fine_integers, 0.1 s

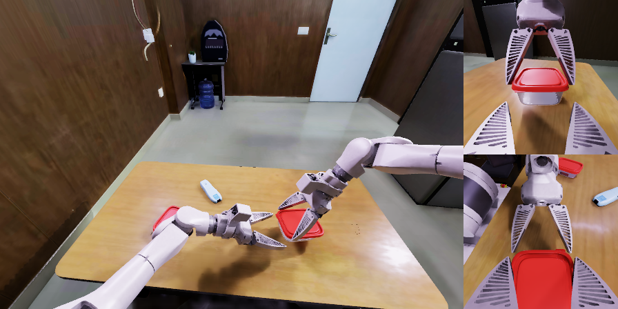R 451 -169 88, -9 53 -85, 98 18 0, 114. L 443 -130 49, 16 -91 -37, -98 -18 0, 119. Base. Camera 43 24 680, 81 2 -58, 2 -100 0
45119,-16887,8837,-17110,-20454,-4946,11426,44331,-12982,4936,16401,-13694,11073,11885,0,0,0

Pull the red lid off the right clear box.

45136,-16880,8858,-17099,-20469,-4951,7394,44747,-15355,4647,16328,-13641,11121,11884,-15,7,-2
